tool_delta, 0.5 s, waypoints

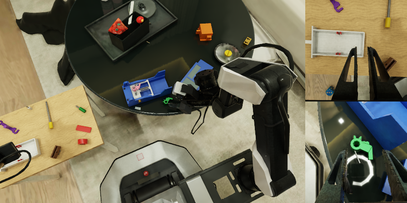R 83 703 263, -74 64 22, 27 -1 96, 42. L -449 588 62, -26 81 52, 90 1 44, 15. Camera 742, 0 94 34, 100 0 0

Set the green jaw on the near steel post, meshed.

R497498521501499501501 L500500500500500500499
